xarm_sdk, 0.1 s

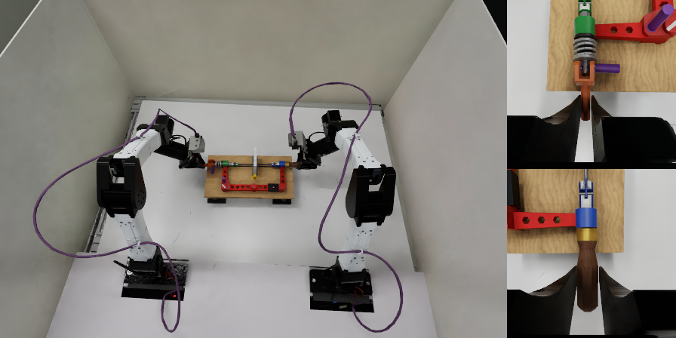R 393 -167 99, -2 71 -70, 100 2 -1, 26. L 378 189 90, 3 -83 -56, -100 -4 1, 11. Camera -108 -23 984, 47 2 -88, 5 -100 0
right.set_servo_cartesian([392.7, -167.3, 98.8, -179.1, -45.2, 90.7])
right.set_gripper_position(257)
left.set_servo_cartesian([377.9, 188.7, 89.9, 179.1, -55.9, -87.2])
left.set_gripper_position(107)

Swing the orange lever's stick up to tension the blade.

right.set_servo_cartesian([392.5, -167.0, 98.6, -179.1, -45.2, 90.7])
right.set_gripper_position(137)
left.set_servo_cartesian([378.7, 188.7, 113.0, 181.7, -56.8, -89.4])
left.set_gripper_position(84)
